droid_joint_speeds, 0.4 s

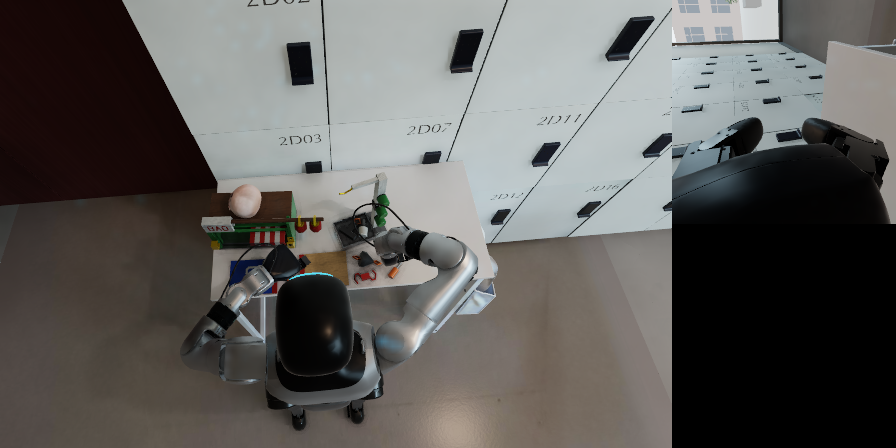R joints -101 -64 121 -11 -38 -27 41, 271 -252 146, 11 -96 -24, 0 25 -97, 32, tips -16 65 127, -16 105 125, -50 44 58. L joints -16 45 -36 -11 65 -14 -9, 267 95 49, 16 7 -99, 41 -91 0, 56, tips 13 52 125, 15 117 132, 46 41 54. Camera -126 -34 1085, 46 -1 -89, -7 -100 -2

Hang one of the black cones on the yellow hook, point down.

[0.00, 0.01, 0.00, 0.02, 0.00, -0.02, 0.00, 0.59, 0.000, 0.000, 0.000, 0.000, 0.000, 0.000, 0.000, 0.000, 0.000, 0.01, -0.05, -0.05, 0.13, 0.08, 0.00, 0.11, 0.45, 0.000, 0.000, 0.000, 0.000, 0.000, 0.000, 0.000, 0.000, 0.000]
